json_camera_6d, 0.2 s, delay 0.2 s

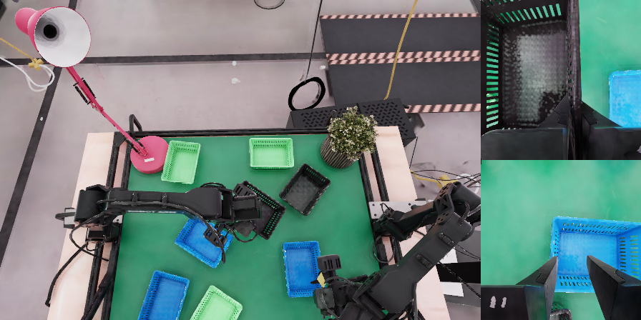R 208 356 771, -45 29 85, -10 -96 27, 29. L -13 170 842, 24 28 93, -56 82 -10, 2. Camera 967, -1 -38 -92
{"right": {"position": [0.208, 0.356, 0.771], "rotation": [-0.889, -0.038, -0.457, -0.100, -0.957, 0.272], "gripper": 0.029}, "left": {"position": [-0.013, 0.170, 0.842], "rotation": [0.789, 0.502, -0.354, -0.565, 0.819, -0.098], "gripper": 0.002}}

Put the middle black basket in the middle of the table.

{"right": {"position": [0.206, 0.375, 0.770], "rotation": [-0.926, -0.005, -0.379, -0.080, -0.975, 0.206], "gripper": 0.028}, "left": {"position": [-0.014, 0.169, 0.843], "rotation": [0.721, 0.579, -0.381, -0.647, 0.759, -0.072], "gripper": 0.000}}
